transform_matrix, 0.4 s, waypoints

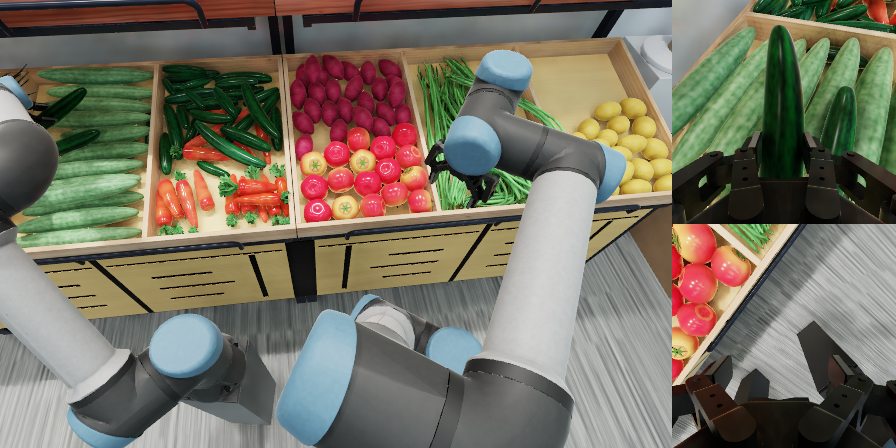R 323 -251 894, -4 0 -100, -66 -75 2, 85. L 589 792 788, 59 -48 -65, -78 -56 -29, 34. Camera -171 -18 1539, 53 1 -85, 5 -100 2
right matrix: 0.752 -0.658 -0.036 0.323 -0.658 -0.753 -0.001 -0.251 -0.026 0.025 -0.999 0.894; gripper: 0.085
left matrix: 0.221 -0.778 0.589 0.589 -0.675 -0.558 -0.483 0.792 0.704 -0.291 -0.648 0.788; gripper: 0.034

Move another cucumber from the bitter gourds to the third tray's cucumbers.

left matrix: 0.132 -0.727 0.674 0.582 -0.688 -0.557 -0.466 0.793 0.714 -0.402 -0.574 0.809; gripper: 0.017
